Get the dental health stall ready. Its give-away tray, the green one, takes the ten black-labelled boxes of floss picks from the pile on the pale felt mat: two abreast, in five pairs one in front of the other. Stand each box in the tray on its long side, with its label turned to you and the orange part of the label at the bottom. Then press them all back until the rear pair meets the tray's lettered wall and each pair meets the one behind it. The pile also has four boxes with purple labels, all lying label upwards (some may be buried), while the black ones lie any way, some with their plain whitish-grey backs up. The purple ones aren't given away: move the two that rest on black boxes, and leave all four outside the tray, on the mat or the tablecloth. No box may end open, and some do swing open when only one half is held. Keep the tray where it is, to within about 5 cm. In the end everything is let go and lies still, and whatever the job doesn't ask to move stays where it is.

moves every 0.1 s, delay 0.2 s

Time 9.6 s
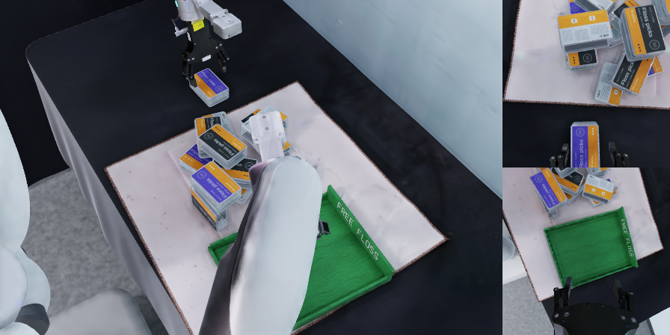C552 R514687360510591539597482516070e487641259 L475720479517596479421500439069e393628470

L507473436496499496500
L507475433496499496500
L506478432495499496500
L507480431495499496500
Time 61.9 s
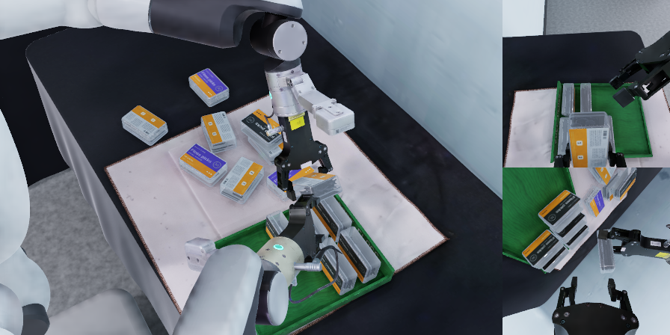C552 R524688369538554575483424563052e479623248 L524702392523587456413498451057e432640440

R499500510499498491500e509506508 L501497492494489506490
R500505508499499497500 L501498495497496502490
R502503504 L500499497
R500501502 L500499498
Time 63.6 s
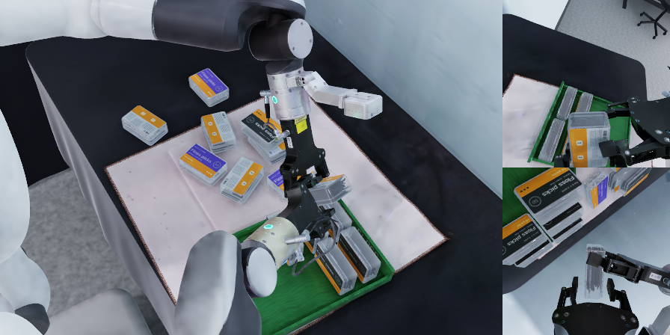C552 R527690382548543577460433562046e489624260 L524700387522583449434474430057e433642438

R500500500500500500470 Le501492502
R500500500500500500472
R500500500500500500472 L499499501500500500514
R500500500500500500472 L499500500500500500514
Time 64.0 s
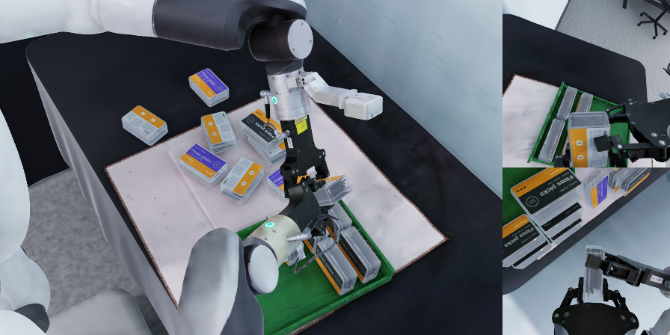C552 R528690383548543577460433562030e490624262 L524701386522583449434474430057e433641438

R501504497 L499496503500500500512
R502507495 L497491505
R503512491500501504490 L494486513
R503515489500502507490 L492483519501500500500
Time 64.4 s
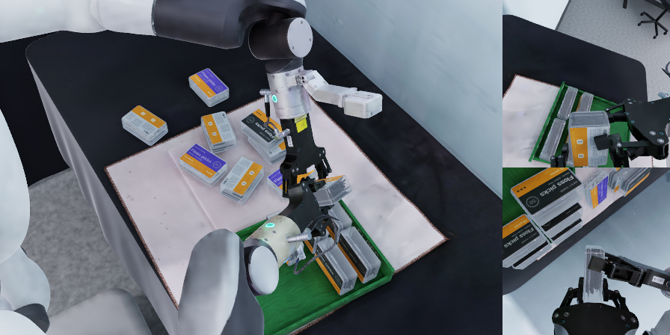C552 R528691382548543577459433562030e490625261 L524700387523583449434475430069e433640439

R502513487498505516490 L490492529504501500500e490484519
R501509487497507525490 L488502534506501500500e489485519
R503501486497512532490 L485511547509501500500
R503502483495517538490 L483514553510502500500
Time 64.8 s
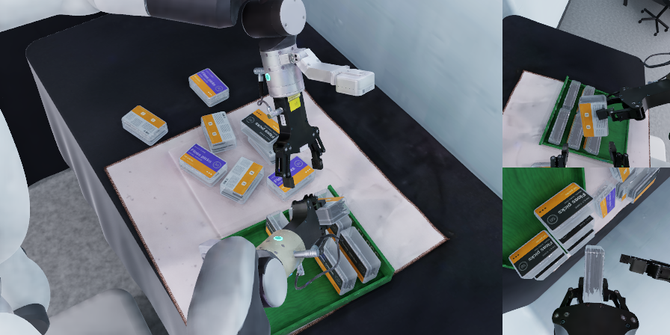C552 R528698378542554573476429566030e489625260 L521696396522585452433477429069e430636445

R503501483492521539490 L481517558511502500500
R503502483489523539490e510499515 L480518559511502500500
R503502484486525537490e515500523 L479518559511502501500
R502506483484528535490 L479517558511502501500
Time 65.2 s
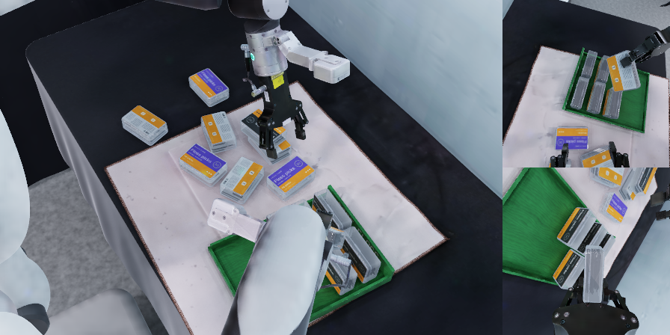C552 R527701369520580556536441572030e490622261 L514702418522591464431489429069e423632453

R501506487484525527490 L482516550510502501500
R502505490485521521490 L485516542508501501500
R501506494489514514490 L489517528505501501500
R502509497492509508490 L492519520503500501500
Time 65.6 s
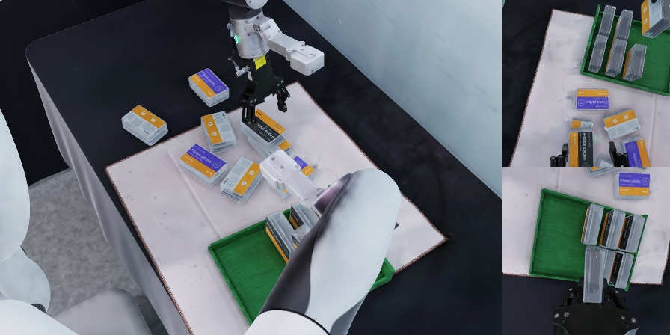C552 R527704361495595531580485558030e496622271 L506708440520596478428499430069e417630459

R499509497496505505490 L495514510
R499506499 L497509504
R500503499 L499504501
L499502501
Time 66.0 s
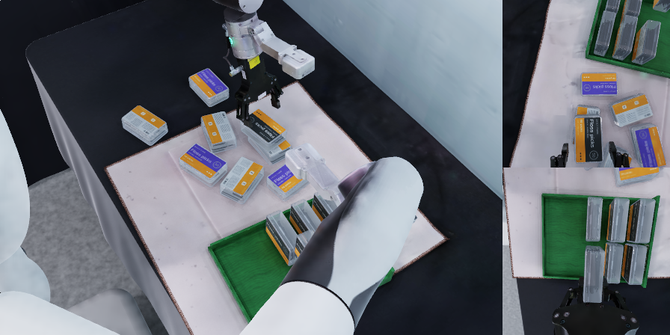C552 R527707360488597523587499549029e498622278 L504714446519596482428501431069e415631460

hold
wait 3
R499505501 L499506499
R498510502 L499511499
R497522502 L499521499
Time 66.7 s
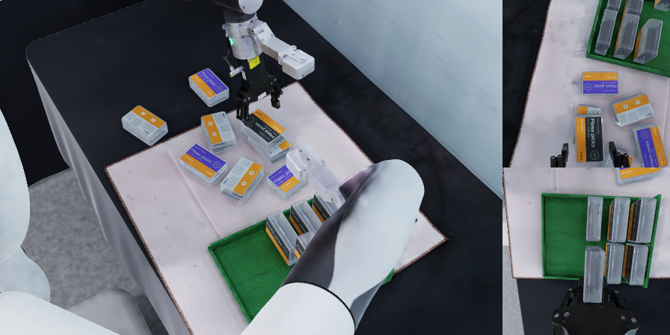C552 R528708360488597523587500548029e498622278 L504715447519596482428501430069e415632459

R498531501 L499528500
R497533499 L499525499
R497529499 L499518499
R498518500 L500508499500500501460
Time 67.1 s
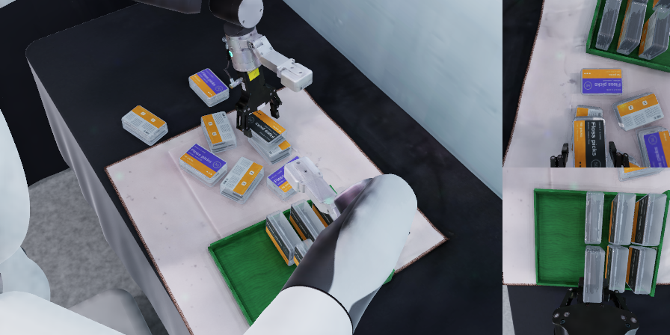C552 R527717361488597523588499548030e499625280 L504723447519596482428501430069e416636458

R498510500 L499503500500500501460
R500503501500500500514 L500500499500500500460
R500501501500500500509 L500500500500500500460
R500500500500500500507 L500494500500500500460
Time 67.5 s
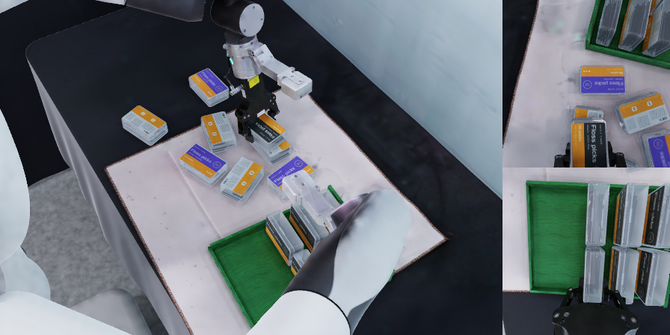C552 R527723361488597523588500548030e499628281 L504726446518597482428501430057e417637457

R499499500 L500489500500500500460
R499491500 L501475497499498498490
R500483500 L501465495498495497490
R500471507503505500500 L504464489494490492490
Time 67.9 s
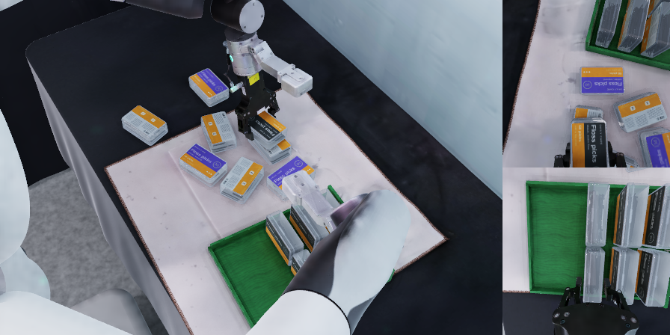C552 R527723361487597523587500548038e499628281 L503723446518597482429501430057e415636458

R498463514505510500500 L505470483492485488490
R494465525511519502500 L503479475486480485490
R491469534515526503500 L504484468482476482490
R485472541520533509515 L502488466478475481490
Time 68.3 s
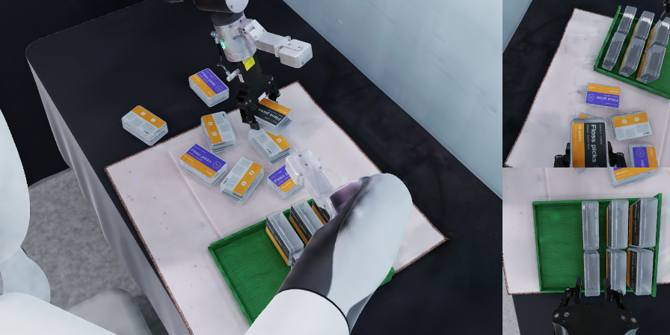C552 R525712365489595530593499538038e498626278 L506710441535591478443503418057e406638463

R481470549524537513515 L501489462475476481490
R480472549525537517509 L501489464472478482490
R478472551528536520500e489537491 L501489463470480482490
R480476545526529521500e491533496 L500493470474484485490
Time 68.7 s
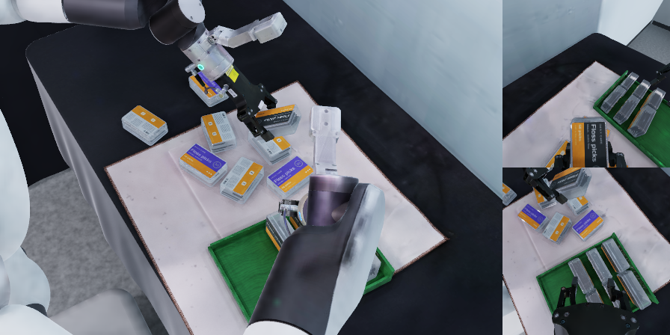C552 R520698384500580560599509489051e495633271 L510703427569567472474486404057e388658462

R480483536521521520500 L500494471476489487490
R487488527515514514500 L501494479483492491490
R489492519511508509500 L499497485488495494490
R494495510506504505500 L500496492494498496490
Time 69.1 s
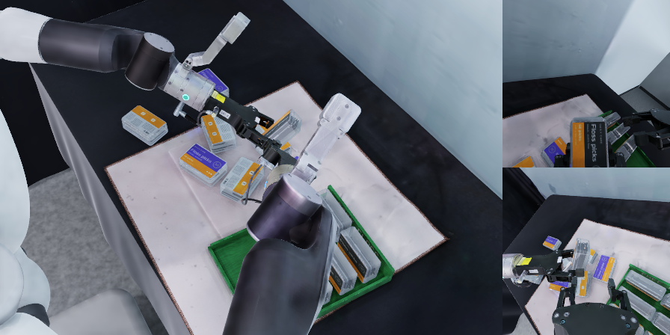C552 R514687402510556582581544461052e492644269 L511699416587539470488457411057e377671455

R496499504 L499499496
L501497499
L501497499
L500497499
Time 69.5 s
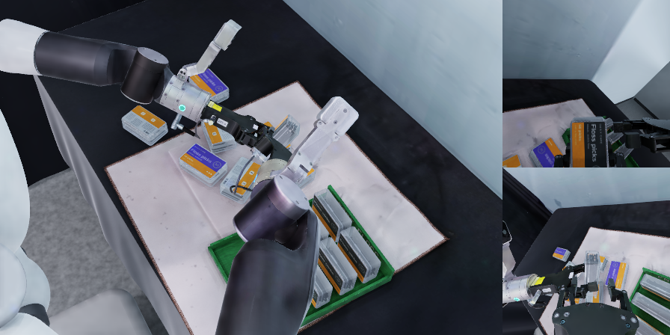C552 R512686405511550586576552460052e491647270 L511699413590533470489451414057e375674452

L500498500
L500498500
L500497500
L500498500
L500498500
L500498500
L500498500
L501498500
L501498500
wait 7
R501502504
R501505508
R502510516
R502515522
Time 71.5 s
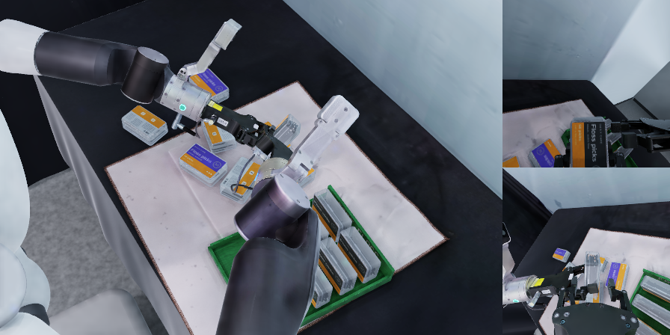C552 R512686407511550586576552460052e492648271 L512698413590532470489451414057e375674452

R500512519500500500490
R500508513500500500490
R500505505500500500460
R499503501500500500460
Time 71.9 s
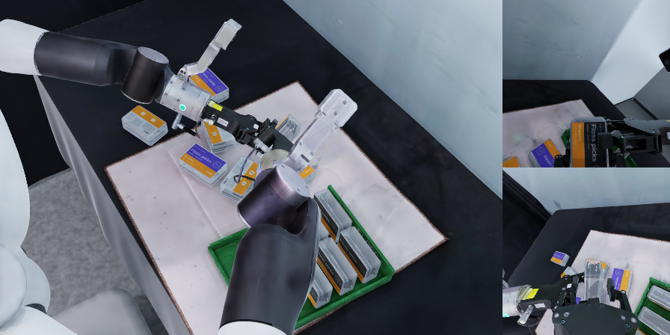C552 R513690413511550586576552461049e493650278 L512698413590532470489451414057e375674452

R499502499500500500469
R499501499500500500472
R499502499499500500472 L500500500499500500514
R499502499499500500472 L500500500499500500514
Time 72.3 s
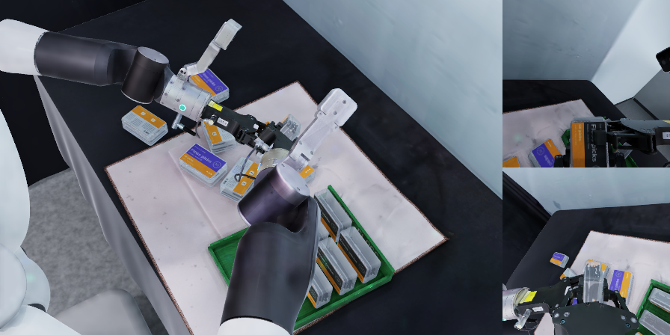C552 R513691415511549586576552460029e494651279 L512698413590532470489451414057e375674452

R503503498 L495498502500500500512
R507503498 L490498504
R510505494497498498490 L484497509503501502500
R511506490495497496490 L480497513505502503500
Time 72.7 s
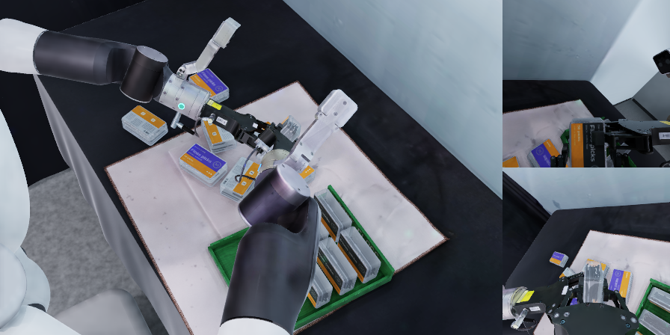C552 R514691414511550586576552460029e494651279 L511697413590532469488450414069e375674452

R504507485488493491490 L488504519513505506500
R495508482481489486490 L497511522520509509500
R488505478475481482490 L506514530527515513500
R485506474470476480490 L509518536532519516500
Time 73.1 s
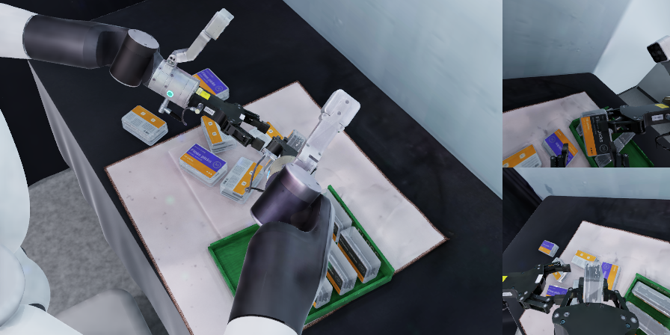C552 R516696409510560579583539460029e495648279 L505698418585542468486461409069e373668457

R484505472468471481490 L513517541533523516500
R481505472467467483490 L514517540531527517500
R484506472468465487490 L514517542528528518500
R484506473469464491490 L514515541526529518500
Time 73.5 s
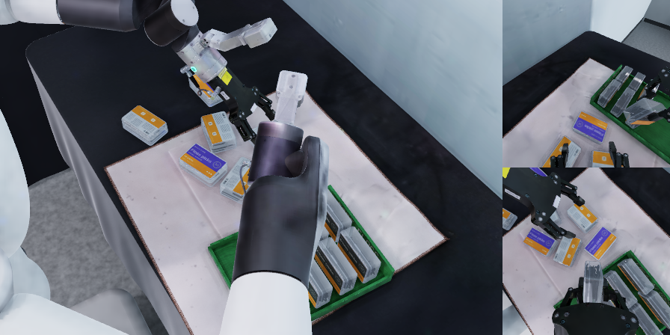C552 R510700398505584553598505482030e499639285 L506706429565570470465492407069e386657463

R490506473472469494490e500430547 L512515535520526515500
R493505475476472496490e493436547 L510515529515522513500
R502505484485483496490 L506517521509514509500
R502508492491491498490 L505517512506508506500
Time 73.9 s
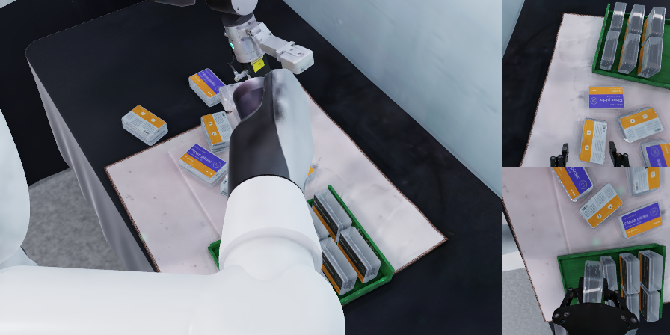C552 R500705386498599511593498536030e502617302 L510715445529593478426507433069e413638459

R500507496496496500490 L501513507503503503500
R500503499 L500507501
Re498494503 L499504502
Re498494502 L499503502
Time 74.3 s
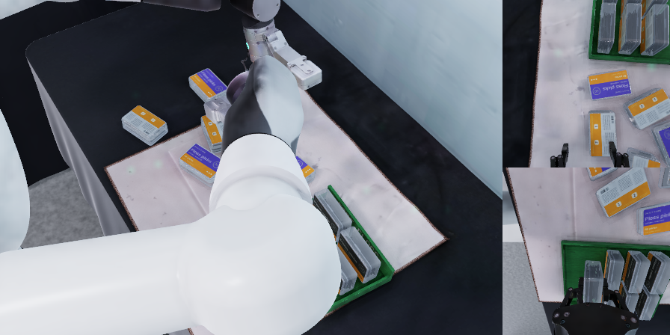C552 R500708383500600500588500548030e500608311 L512720449520596482419506442069e423636452

R502499499 L499502502
R502499499 L499502501
L499502501
L499502501
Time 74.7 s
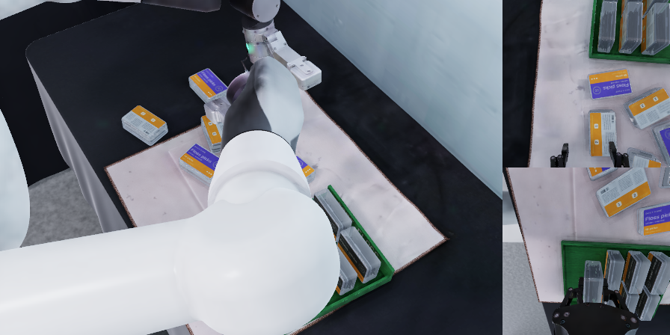C552 R500708383499600500588500548030e499607311 L512720450520596482419506442069e423636452

L499502501
L499502501
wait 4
R500505500 L498500498
R501510500 L496500496499500501500
R500523499 L492500491499501503500
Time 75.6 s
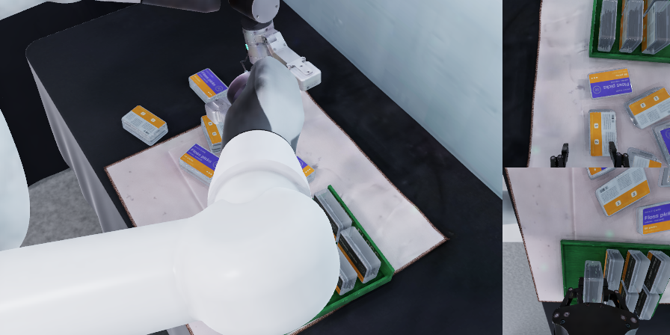C552 R501708383500600500588500548030e499608311 L512721450520596482419506442069e423636452

R499532499 L488500487499501504500
R497534498 L490507488
R497530499e501514510 L493513493499500501500
R497520499e500506508 L496524496
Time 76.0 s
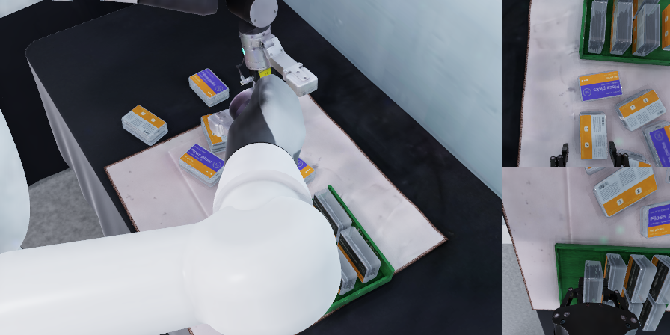C552 R502715383500600501588499548030e500612312 L509721446516597481418502443069e422636453

R498510499 L499530499
R499504501500500500514 L499526499
R498502501500500500509 L499517500
R498500500500500500507 L500507501500500501460e505499495
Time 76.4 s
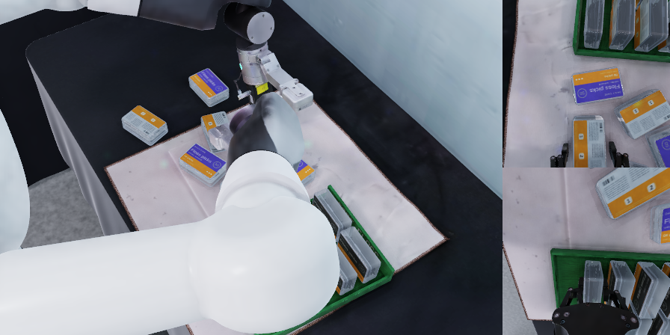C552 R501723382500600500588500548030e500615315 L507731444516597479418501443069e422641452

L500503501500500501460e504496497
R499492500 L502499502501500500460
R499484500 L501499502501500499460
R501473502504498498500 L501494501500500500460
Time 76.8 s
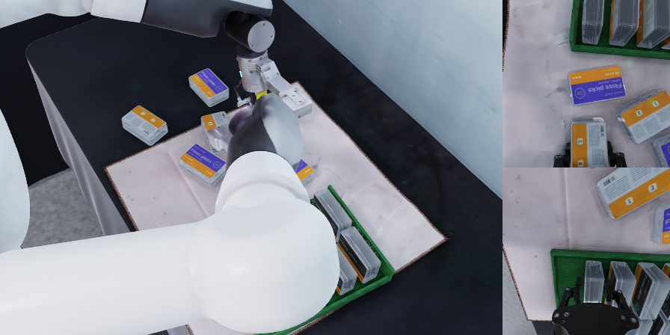C552 R501723382500600500588500548038e500615314 L507734444515597479418500443058e424641450

R501467503508496496500e498477479 L500488501
R504470505516493490500 L502473497
R505477505521490486500 L502461492499498500490
R503480504526488482514 L504458479497497502490
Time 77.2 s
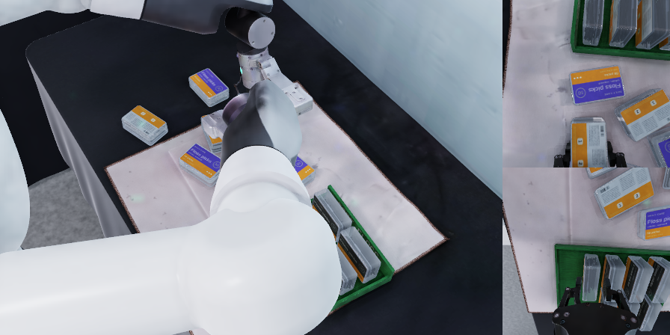C552 R502713383505599509585490552038e500609307 L507731444514597479418500443058e423640451

R504479506531486478514 L504460469495496503490
R502480503530487476510 L506463453494494505490
R502482501529488474500 L506465444493493507490
R500485501527490474500e491536462 L506467439492494507490
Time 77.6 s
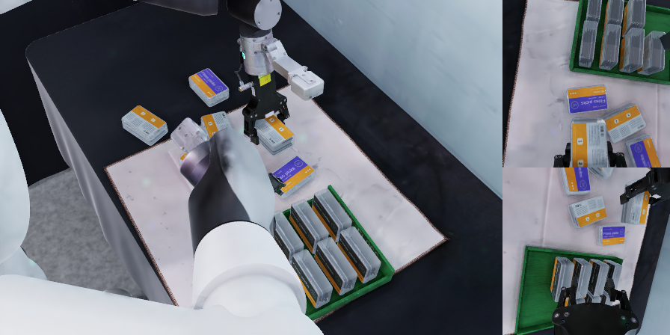C552 R506703388529581551564444553051e499612286 L507716435511596475422493437058e424633452

R500490499524493476500e492541472 L506468442493493506490e517483482
R499496498518496482500 L505474454495495505490e514483484
R499500498513498487500 L504480468497497504490
R500501499507499492500 L502488481498497502490
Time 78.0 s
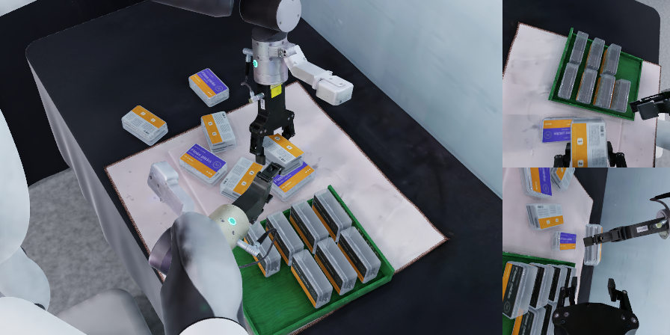C552 R508693391542542580529410532052e496622272 L509705413505594465431479431058e429628447

R499504499502499497500e496514494 L502493490
Re496511493 L501497496e503492497
R501502498 L501498498e503492497
L501498502
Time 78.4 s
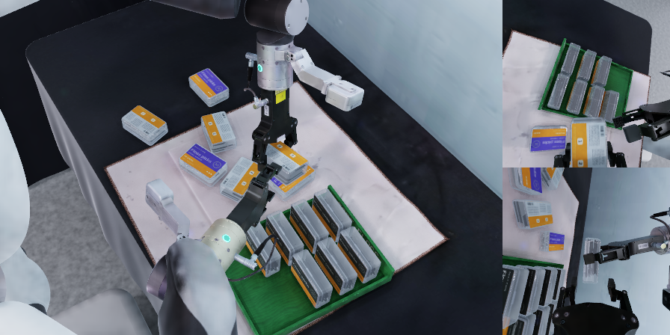C552 R507692391544525586516403520052e495629271 L510700405503593464434475430058e432626444

hold
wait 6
R502502504
R504503509501501500500
R507505517
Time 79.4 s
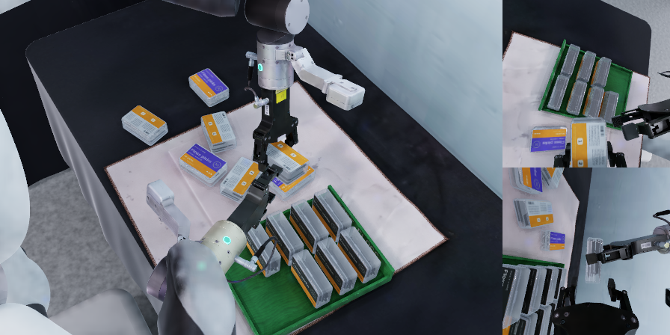C552 R508693390545526586516403520052e495631271 L510699404504593464434475430058e432624443

R510507523 Le502493497
R509505520501499500489 Le503491496
R505503513501499500489 L501501503
R503502505500500500460 L501501502
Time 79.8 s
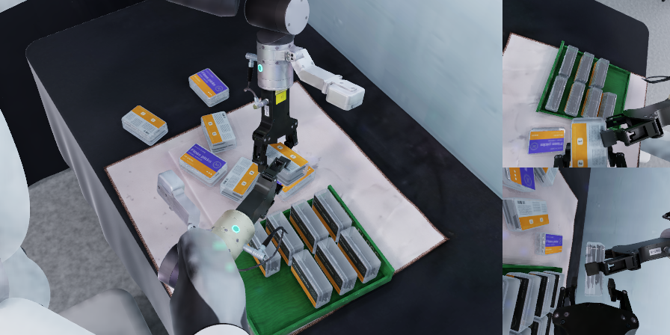C552 R511695397545525586517403519050e497633276 L510699403503593462434474430058e432623443

R500501502500500500460
R500501501500500500470 L501500502
R499501500499500500472
R499501500499500500472 L501500501500500501514e502493496
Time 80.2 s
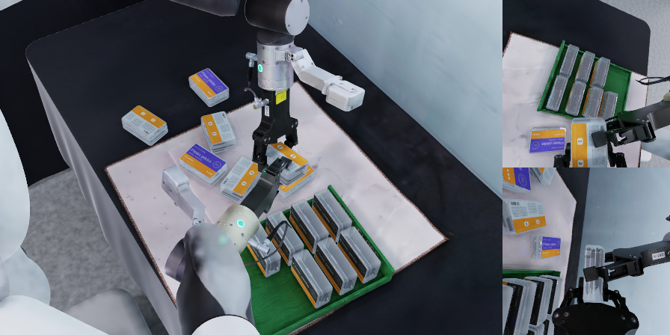C552 R512695399545524586516403518029e498633279 L510699404503593463433475430058e433621443

R500501500500500500472e499504498 L501500501500500501513e502492496
R500504499e498506498 L501495504500500500511
R501508497 L500491506
R501512492498500503490 L498486513501500499500
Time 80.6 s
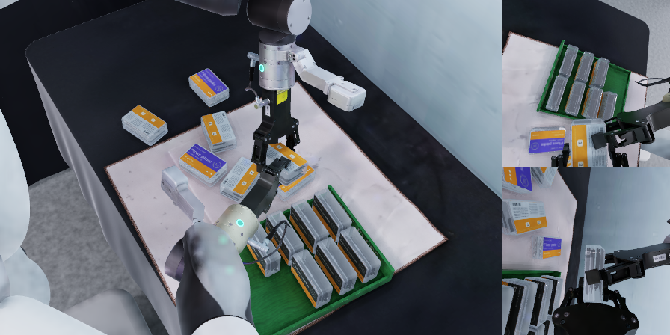C552 R512696399545524586516403519029e498634279 L510699403502593463433474430067e433619442

R501515488497500505490 L495484518502501499500
R503510479493500512490 L489495527505504498500e490482511
R503505474489500519490 L483508532507508498500e487485513
R508496465485502525490 L475521544511511498500
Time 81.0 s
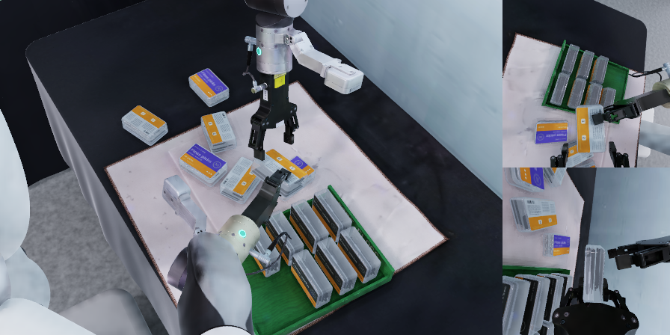C552 R512702395542531585523406523029e497633275 L508694408503593464431476431069e431615445

R509495458481504530490 L470527549512513497500
R512492454478507530490 L466530554512514497500
R513491455476508530490 L465531555512515498500
R514491458476509527490 L466530554512514500500
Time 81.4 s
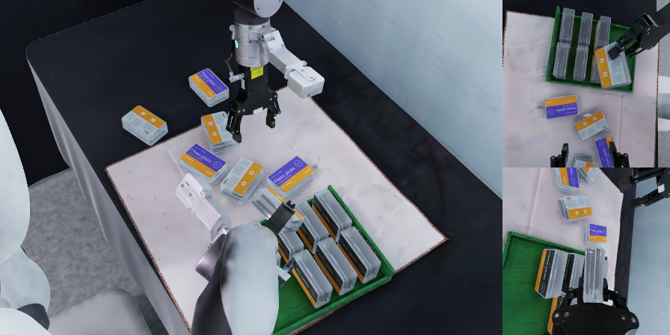C552 R512706379523568569559434546029e491624264 L498702426502598478419489442069e424611451

R514493460475510525490e508490514 L467529551511514500500
R510497468479509519490e511494519 L473527541509511500500
R506502476483508514490 L477526533507508501500
R503506485488504509490 L486522519504506501500
